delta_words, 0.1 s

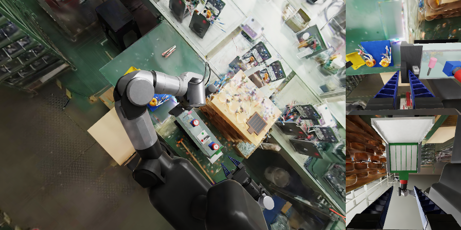R 451 797 -197, -61 24 76, -78 0 -63, 60. L 171 803 146, 0 100 0, 63 0 -78, 30. Camera 1058, 15 98 10, 99 -16 0

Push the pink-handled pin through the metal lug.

R right 0 open 1 L left 1 up 11 tipaway 0 open 1
